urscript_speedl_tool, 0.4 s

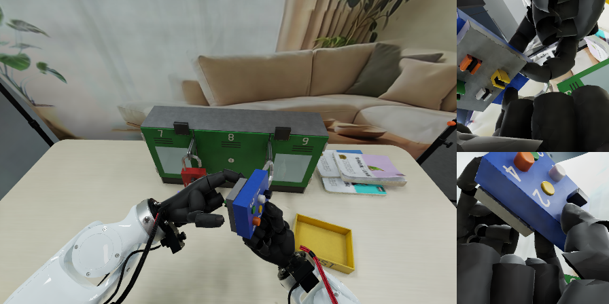R 55 338 206, -3 -91 40, 89 -21 -40, 21, tips -4 -137 189, -4 -166 188, -20 -127 109, -5 -129 101, 11 -124 92. L 11 330 186, 88 -23 -42, 46 21 86, 78, tips -52 85 192, -47 176 194, -34 122 110, -15 126 105, -3 128 97. Camera 613, -1 70 71, 100 1 0

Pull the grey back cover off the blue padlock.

speedl(in_tool([0.001, 0.000, -0.001, 0.00, 0.00, 0.00]), a=5) # right
rq_move(255) # right
set_thumb([0.000, 0.000, 0.000]) # right
set_index([0.000, 0.000, 0.000]) # right
set_middle([0.000, 0.000, 0.000]) # right
set_ring([0.000, 0.000, 0.000]) # right
set_little([0.000, 0.000, 0.000]) # right
speedl(in_tool([-0.008, 0.001, 0.002, 0.00, -0.01, 0.00]), a=5) # left
rq_move(226) # left
set_thumb([0.035, 0.038, 0.004]) # left
set_index([0.027, -0.026, -0.008]) # left
set_middle([0.000, 0.000, 0.000]) # left
set_ring([0.000, 0.000, 0.000]) # left
set_little([0.000, 0.000, 0.000]) # left
